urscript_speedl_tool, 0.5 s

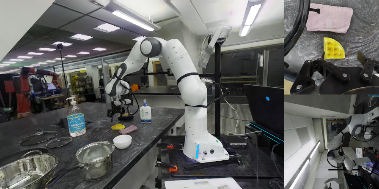R -233 359 1076, -5 100 -2, -73 -5 -69, 89. Camera 443, -1 15 99, 100 8 0

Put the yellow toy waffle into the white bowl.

speedl(in_tool([-0.002, -0.001, 0.032, 0.00, 0.00, -0.01]), a=5)
rq_move(1)
